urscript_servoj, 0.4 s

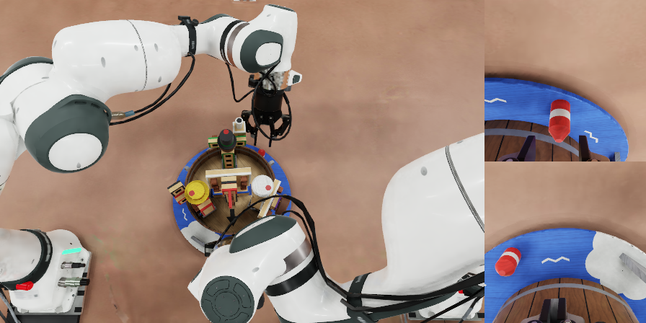R joints 49 20 43 -125 -41 133 -61, 38 25 113, 26 1 -97, -3 100 1, 9. L joints -43 59 -15 -61 -11 93 -44, 324 -53 82, -57 6 -82, -11 -99 0, 40. Camera 0 1 849, 32 1 -95, 1 -100 0
servoj([0.8516, 0.3524, 0.7472, -2.1789, -0.7237, 2.3163, -1.0681]) # right
rq_move(228) # right
servoj([-0.7552, 1.0226, -0.2660, -1.0599, -0.1968, 1.6255, -0.7750]) # left
rq_move(140) # left

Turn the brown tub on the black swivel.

servoj([0.8625, 0.3874, 0.7417, -2.1383, -0.7178, 2.3015, -1.0637]) # right
rq_move(255) # right
servoj([-0.7597, 1.0142, -0.2674, -1.1699, -0.2005, 1.7302, -0.7626]) # left
rq_move(138) # left
